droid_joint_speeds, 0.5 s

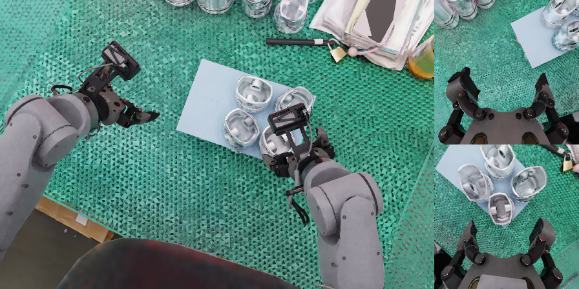R joints -77 -75 68 -106 -72 -13 72, 419 -81 132, 42 36 -83, 65 -76 0, 116. L joints 95 -67 -91 -113 64 -17 -55, 414 255 152, 61 -28 -74, -42 -91 0, 120. Camera 203 3 1075, 18 6 -98, 34 -94 0

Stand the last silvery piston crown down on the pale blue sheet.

[-0.46, 0.22, 0.55, -0.29, 0.14, 0.07, -0.37, 0.00, 0.00, 0.00, 0.00, 0.00, 0.00, 0.00, 0.00, 0.00]
